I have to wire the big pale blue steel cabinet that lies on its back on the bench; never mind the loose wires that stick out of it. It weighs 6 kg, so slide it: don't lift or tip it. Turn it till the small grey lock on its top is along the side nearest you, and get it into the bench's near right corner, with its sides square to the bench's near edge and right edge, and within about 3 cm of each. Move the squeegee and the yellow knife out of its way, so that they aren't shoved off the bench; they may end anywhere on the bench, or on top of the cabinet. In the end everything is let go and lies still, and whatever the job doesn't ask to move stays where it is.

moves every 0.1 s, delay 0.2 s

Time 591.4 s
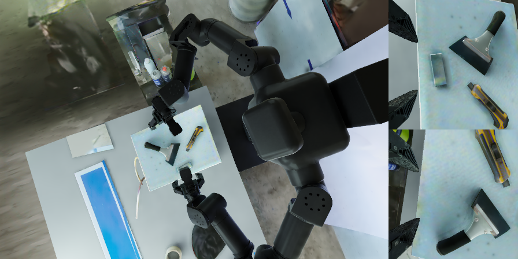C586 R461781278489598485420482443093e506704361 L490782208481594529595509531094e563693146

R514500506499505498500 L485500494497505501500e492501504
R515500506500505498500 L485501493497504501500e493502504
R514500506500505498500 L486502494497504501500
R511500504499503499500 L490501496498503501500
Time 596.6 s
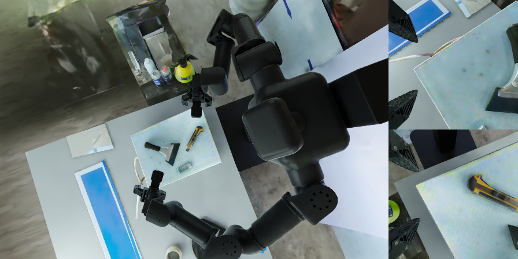C586 R504786301499599483400500505093e542715374 L443783192477597507594524474094e536689166

hold
hold
hold
R499505499 L500506500
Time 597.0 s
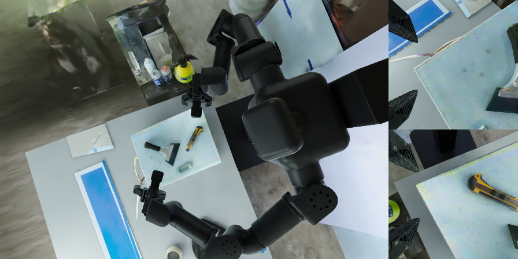C586 R504785301499599483400500505093e543715373 L443783192477597507594524474094e536689167

R499509498 L501512500
R499511497 L503516501
R499510497e515510493 L503517501
R500508498e516510493 L502513501
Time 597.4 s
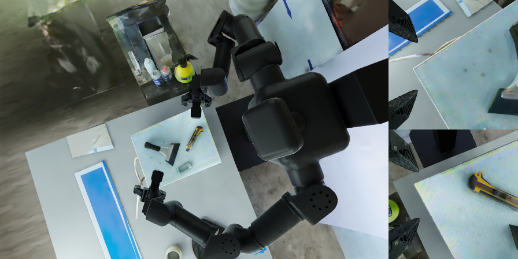C586 R503789300499599483400499504093e545717372 L443787192477597507594524475094e535691168

R502510498 L502513501
R500510498 L501514501
R499510497 L502516502
R499510497 L503516502
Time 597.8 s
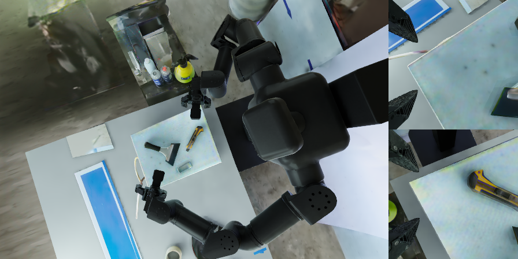C586 R503792300499599483400500505093e548720370 L443791192477597507594524475094e535693169

R500508497e512507494 L502513501
R500508497e513507493 L502513500
R501510498 L502514501
R499511498500499500500 L503516501
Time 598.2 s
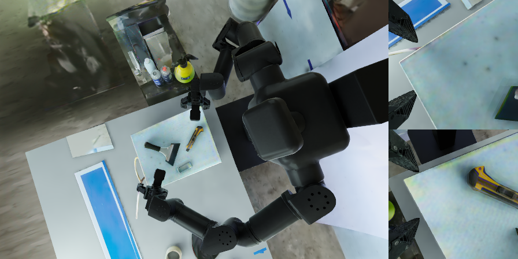C586 R503795299499599483400500504093e551722368 L443796192477597507594524475094e535696172

R499510498 L502517502
R499508498 L502513501
R497502494 L506506503
R494497489 L509500504
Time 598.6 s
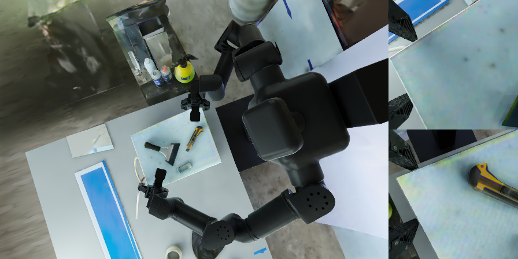C586 R503799298499599483400500504093e552724366 L444802192477597507594524474094e535698174

R494497489e497508490 L507499503
R495498494e502505494 L505500501e506504494
R494497496 L506501502500499500500e506505495
R491496499499498501500 L509502503501497499500
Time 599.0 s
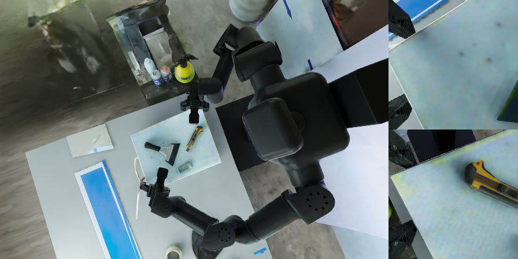C586 R502800296501599484400501504095e551726364 L446801193476597506593524474094e536698172

R489496500499497502500 L511502502501498498500
R484495503499496502500 L515503501502497497500
R482495506499495503500 L518504501502495496500
R479495508500495503500 L521504502502495496500
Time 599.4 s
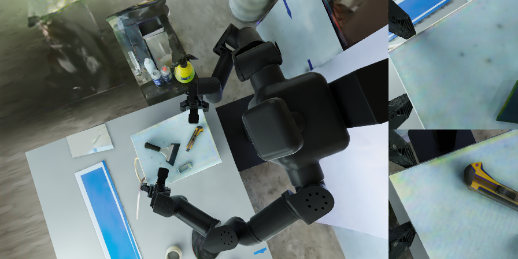C586 R502800296503598482400503499095e550725364 L447800192476597505595525479094e538699169

R478496509501495503500 L522504503503495496500
R480496507501496504500 L519504504503497496500
R479495507500496504500 L519504505502497496500
R478495507500495504500 L522504505502495496500
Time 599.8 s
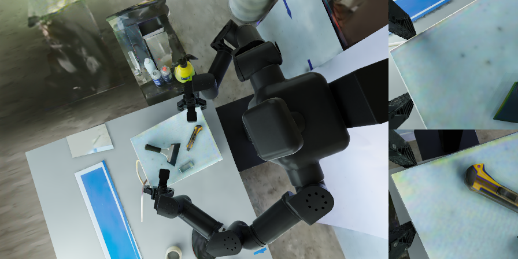C586 R499799298505598483400504491095e548723367 L452800190477597504596523487094e541699166

R476495508501495504500 L524504506503495495500
R477496507500495504500 L524504508504495495500
R476495507500495504500 L524504508504495495500
R476495507500495504500 L524505509504496495500
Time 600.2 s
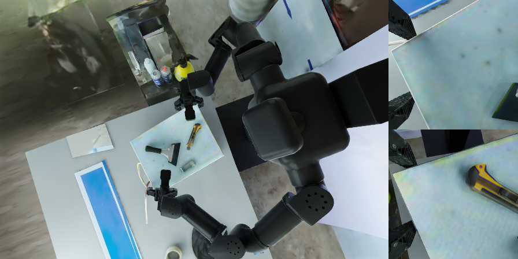C586 R494799300507598483402504481095e546721369 L458799189480598504598520497094e544699162

R479495505500497504500 L520505510503498496500
R479495505500497504500 L521505510503497496500
R478495504500495503500 L524505511504496495500
R476494505500495503500 L526504512504496495500
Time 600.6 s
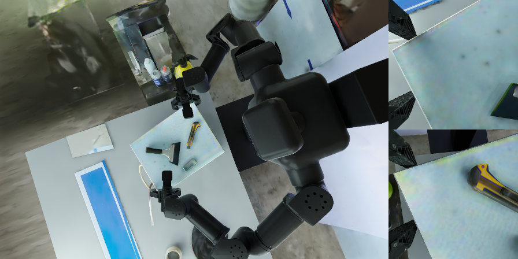C586 R491799302508598483403504474095e543719370 L463799188482598504598518504094e547699160

R478494504500497504500 L521504512503498496500
R479494503500497504500 L521505513504498496500e509508497
R479494502500495504500 L523504514505496496500e510509497
R477494502500494504500 L525504515505496495500
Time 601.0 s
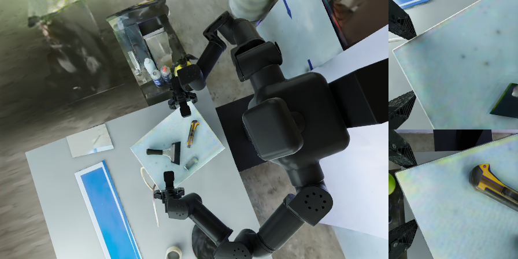C586 R488799303509598484405504469095e540718371 L467799188483598504598516510095e549699158

R481494501499497503500 L520504515504498495500
R481494501499497503500 L521504515504498496500
R480495501499495504500 L524504516505497496500
R478495501500495504500 L526504517505496495500
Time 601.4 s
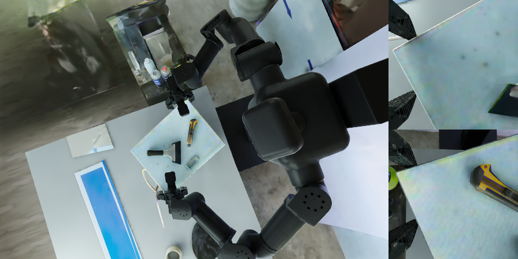C586 R484799305510598484408503461095e537716371 L472798188485599505597514518095e552701156

R481495500500497503500 L521503517504498496500
R482494499499496503500 L521503518505498496500
R482494499499495503500 L523503519505497495500
R481494500499495503500 L525503519505497495500
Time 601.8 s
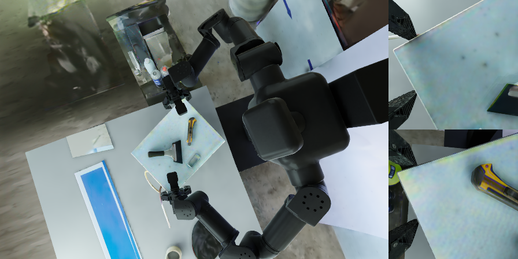C586 R480799306511598485410503456095e534715371 L476798189486599506596512525095e555701155

R484495498499496503500 L520503519505499496500
R484495498499496503500 L521503519505499496500
R483495497499495503500 L523502520506497496500
R481495498499495503500 L525502521506497496500
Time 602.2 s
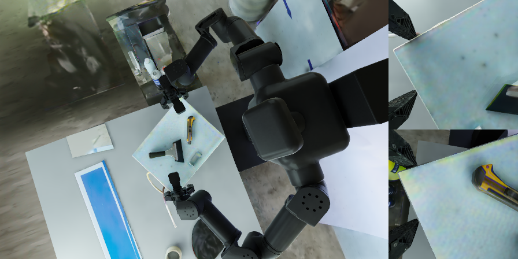C586 R477799306511598486413503450095e532714371 L481798190487599507595510531095e557702154

R484495497499496502500 L520502520505499496500
R485495497499496502500 L520502521505499496500
R484494496498495502500 L523502522506497496500
R483494496498495503500 L525501523507497496500
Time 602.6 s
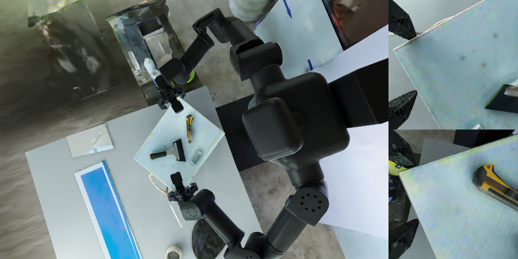C586 R473799307512598487417503444095e528714370 L486797192488599510592507539095e560704153

R485495496499496503500 L520501521506499496500
R486495495499496502500 L519501521505499496500
R485495495499495502500 L521501522506498496500
R484494495498495502500 L523500524506498497500
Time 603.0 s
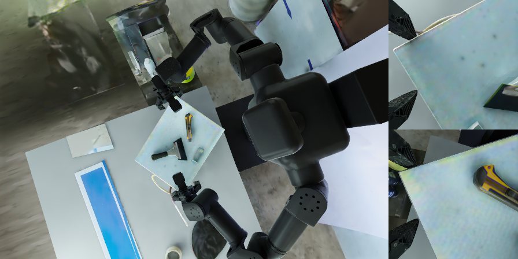C586 R470799308513598488421503439095e526713369 L490797193490599511590504544095e562705152

R488494494498497502500 L518500521505499497500
R488495494498497502500 L518500521506500497500
R487495493498495502500 L520500522506500497500
R485495493498494502500 L523499523507500496500
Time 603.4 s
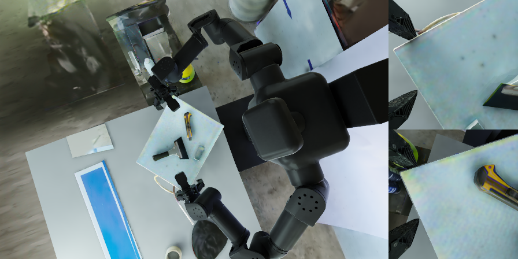C586 R467798308513598489425503434095e523713368 L495797195490598514587502549095e565707152

R488495493498497502500 L518500521506501496500
R489495492498497502500 L518499521506502497500
R489495492498495502500 L521499522506502497500
R487495492498495502500 L524499523506501496500
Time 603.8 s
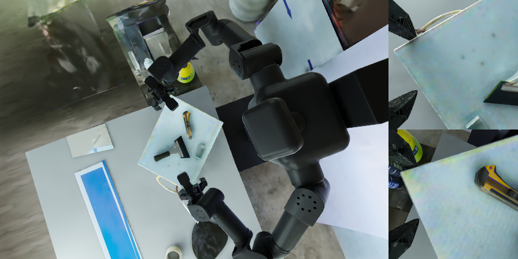C586 R464798308514598489429502430095e521713367 L499796197491598517586500551095e568707151

R487495492498495501500 L523498523507502496500
R488495491498495501500 L523498524507503497500
R488495491498495501500 L522498523507503497500
R489495491498495502500 L522498524507503496500
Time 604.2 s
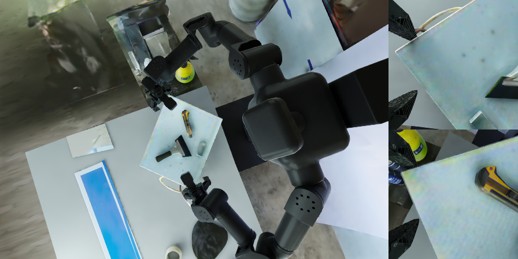C586 R461798308515598491435503424095e518713364 L505796200492598520586496551095e572708150

R489495490498495502500 L523498524507504496500
R490495490498495501500 L523498524507504496500
R489495490497495501500 L524497525507504496500
R489495490497495501500 L524497525507505496500
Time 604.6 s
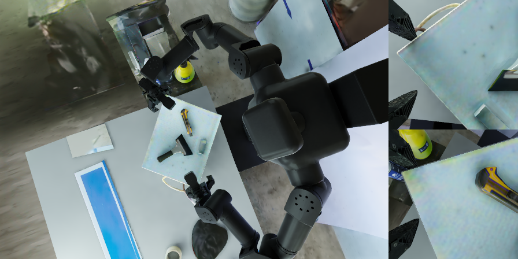C586 R458798308515598492441503420095e515713362 L510796202494597524586493550096e575708149

R490495490498496502500 L523497524507505497500
R491496489498496502500 L522497524507505497500
R492496489497495501500 L523497525507506496500
R492496489497496501500 L522497525507506496500
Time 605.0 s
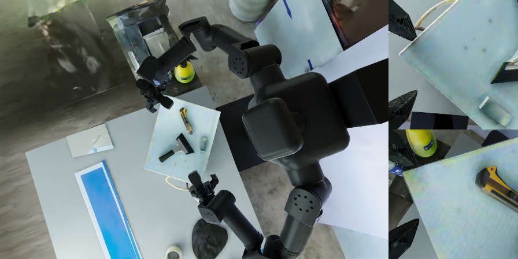C586 R456798307515599493445503417095e512713360 L514795204496596526587490548096e577707148

R492495489498496501500 L523497526507506496500
R493495489498495501500 L524496526507506496500
R493496488497496501500 L524496526507506496500
R493496488497496501500 L524496527507506496500
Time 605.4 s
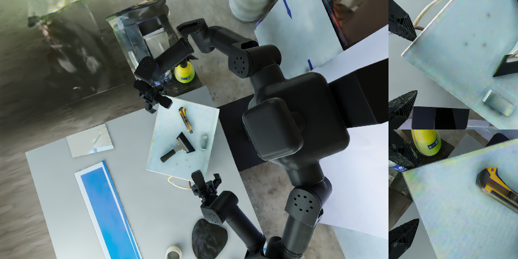C586 R454798307516599494450503413095e510712358 L518795206499596529589487545096e579706147

R493496488497495501500e490495494 L523496527507506497500
R494496488498496501500e491495495 L522496526507505497500
R494495488497496501500 L522496527507505496500
R494495488497495500500 L523496528508506496500
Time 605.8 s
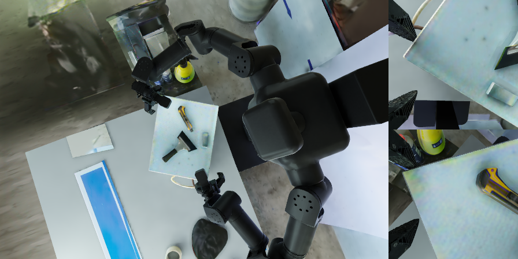C586 R452798307516599495455503411095e507712356 L523794208502595532590485542096e581706146

R495496488497496500500 L522496527507506497500
R495496487497496501500 L523495528507505497500
R496496487497495501500 L523495528507505496500
R500500500500500500500 L500500500500500500500
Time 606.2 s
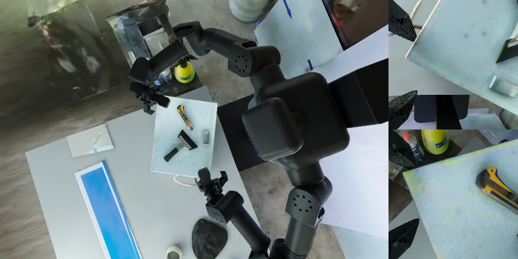C586 R451797306517598496460503408095e505711355 L526794210504594534590482539095e583705146

R500500500500500500500 L500500500500500500500
R501500498 L500499502
L502499503
L501500502
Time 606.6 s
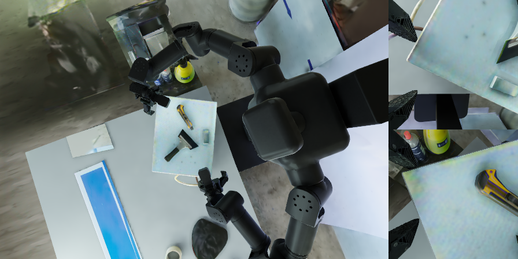C586 R451797306517598496461503408095e505711354 L527794211504594534591482538095e583705146

hold
R505498497499505500500 L499500502501502500500
R511497495497510501500 L496500502502503499500
R515497494497508501500 L495500502502503499500
R512499495498502500500 L497499504
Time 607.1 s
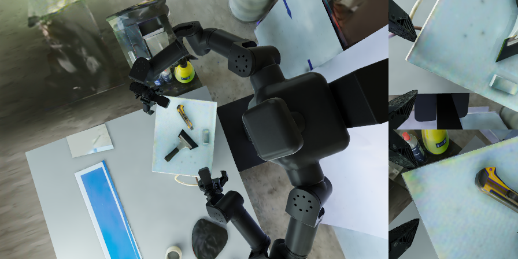C586 R452797306515599493452501412094e507711357 L526794211506593536591480536094e582705146

R507500494 L500499505
R502499494 L503498506502501500500
R501499494498498499500 L505498508
R500499493498496499500 L508497510503502500500
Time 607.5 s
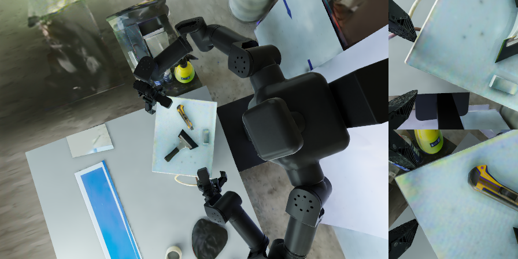C586 R454797306515599493452501412095e509711359 L526794211506593536591481535094e582705146

R498499493499496500500 L511497512503503499500
R496499493499497500500 L515496515504503498500
R494498493499496501500 L518496518505504497500
R494497493498496501500 L520496520506504497500
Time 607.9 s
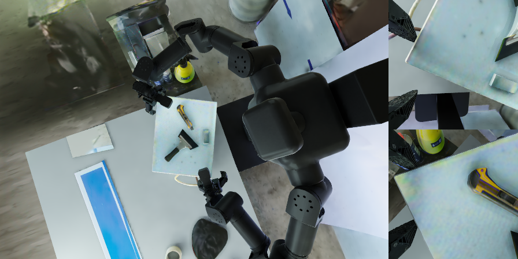C586 R454797306516598494456501410095e508711358 L526794211505593536592481535095e583705145

R494497492498496501500 L522496522506504496500
R494497493499497501500 L520496521505504496500
R495497493499497500500 L520496522505504497500
R495497492498496500500 L521496523506504497500
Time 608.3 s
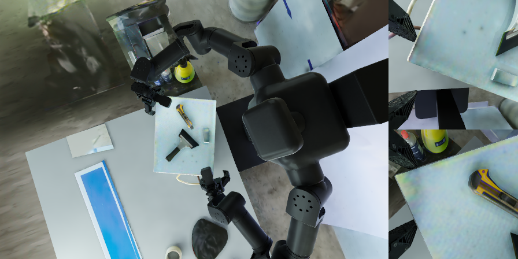C586 R452797305516599495461502408095e506711355 L530793213508592538592479533096e584704145

R495497492498496501500 L521496523506504496500
R495497492498496501500 L522495524506504496500
R496497491498496500500 L523495525507505496500
R496497491498497500500 L522495524507505496500
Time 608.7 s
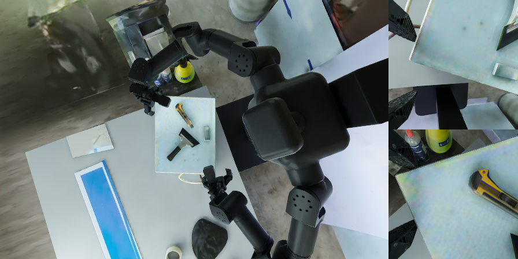C586 R451797305517599496466502406095e504710353 L533793216509591539592477531096e585704145

R496497491498497500500 L520495524506504497500
R497497490498496501500 L520494525506504497500
R497497490498496501500 L519494523506504497500
R498497490498496500500e493495496 L518494523506505497500
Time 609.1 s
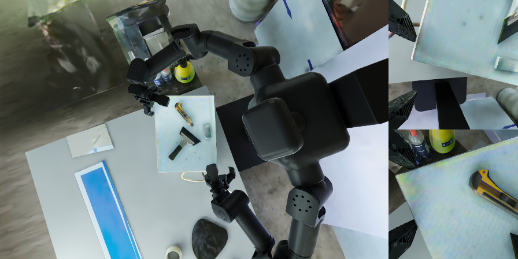C586 R450797305517599497471502404095e502710351 L539793220513590542593474527096e586705145

R498497490498496500500e493495495 L519493525506505498500
R498497491497497500500 L517494523506504498500
R498497490497496500500 L515493525507504497500
R498497490498495500500 L512492526507505497500
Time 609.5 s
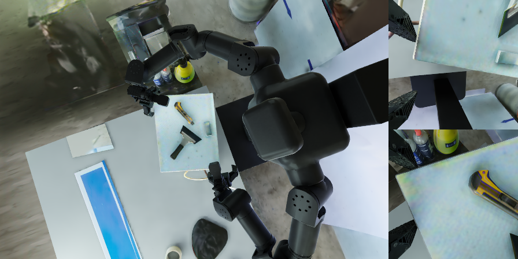C586 R449796305517599498476502403095e500709350 L543792223516588544593471525096e587705145

R497497490498495500500 L515492528507505498500
R498497489497495500500 L516492528507505498500
R499497489497495500500 L516492527507505498500
R499497489498496500500 L516492527507505499500e502509505
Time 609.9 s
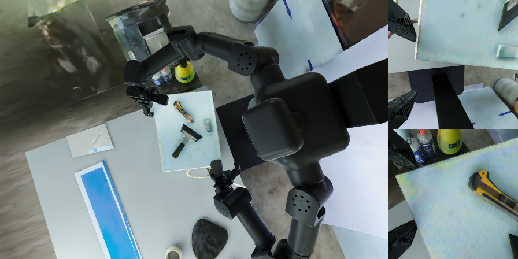C586 R448796305517598499481502402095e499708348 L546792227519587546592468521096e587706146

R500497490498496500500 L516491527507505499500e503509505
R500497489497496500500 L515491527507505498500
R501498490497497500500 L510492522506504499500
R501498490497497500500 L508492520505504500500
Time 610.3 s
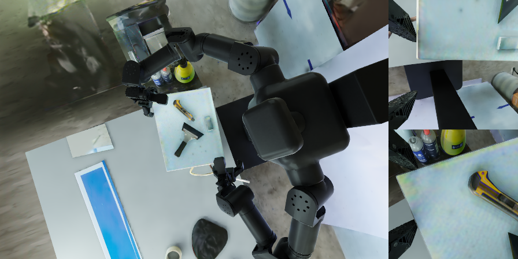C586 R448796305517598500486502401095e497708346 L551791231523584549592465517096e588708147

R501498490498497500500 L510492521505504500500
R501498490498497500500 L510492522505504500500
R501498490497497500500 L510492522505504500500
R501498490497497500500 L509492521506504500500
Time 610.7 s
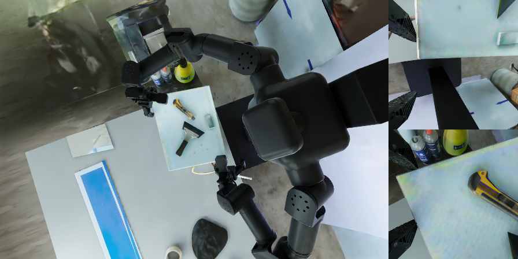C586 R448796305517599500489502401095e497707346 L552791233524583550592464515096e588709147

R502499490498497500500 L509493521506504500500
R502499490 L508493519505503500500
R502499490498498499500 L507493518505503500500
R503499490497498499500 L507492519505503500500
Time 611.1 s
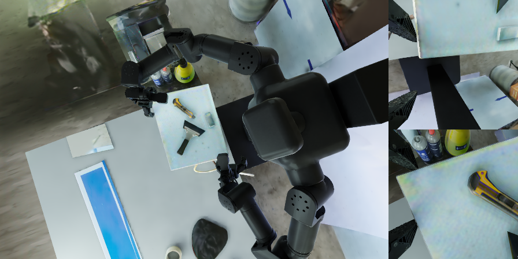C586 R447796305517599501491502400095e496707345 L554791236525582551592464513096e588709147

R503498490497498500500 L508492519505504500500
R503498490497498500500 L507492519505504500500
R503499490497498499500 L507492519505503500500
R503499491498498499500 L505492517504503500500
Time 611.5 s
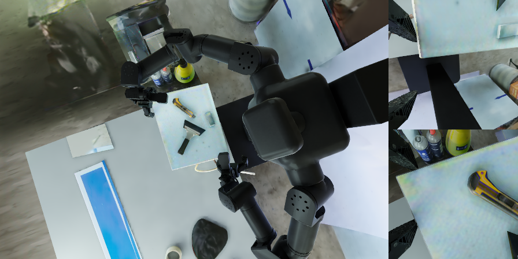C586 R447796304517599501493502400095e496707345 L556791238527581551592463511096e587710148

R502499491 L505492517504503500500
R503499491498498500500 L505492517505503500500
R503499491497498500500 L506493518505503500500
R503498491497497500500 L506493518505503500500
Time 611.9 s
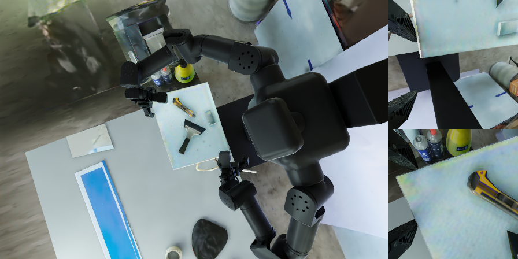C586 R447796305517599501494503400095e496707344 L557791239528581551592462510096e587711148

R503499491497498499500 L505493517505503501500
R503499491498498499500 L504493516505503501500
R503499491 L504493516504503501500
R503499491 L504493515504503501500
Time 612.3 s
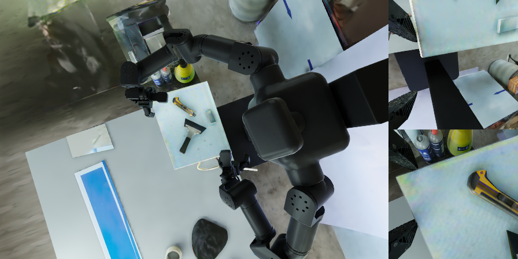C586 R447796305517599501496502400095e496707344 L559790241530580552592461508096e587711149

R503499491497498500500 L503493514504502501500
R503499491497498500500 L502493514504502501500
R503499491 L502493513504502501500
R503499491 L501493512504502501500
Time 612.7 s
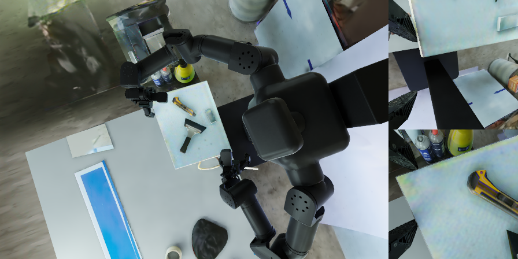C586 R447795304516599501496502400095e495706344 L559790241530580552592461507096e587711149

R503499491 L501493513504502501500
R503499491 L501493512504502501500
R503499491 L501493512504502501500
R503499491 L501493512504502501500
R500497494498501499500 L499493508504503501500
R498495496498502499500 L496493503504504501500
R496491498498503499500 L494492499503504501500
R495487499 L491491496502503501500
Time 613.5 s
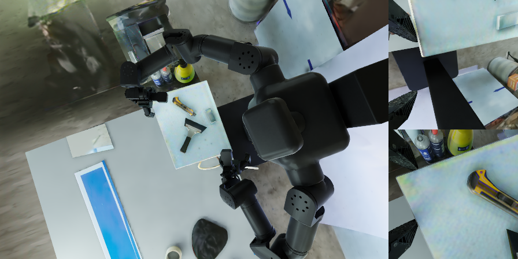C586 R447795305518598500494501400094e495706344 L560789241532578553592460503095e586710148

R493484500499502501500 L490491493501503502500
R493486501 L491493493
R491479505 L495481491
R490470510 L498468490
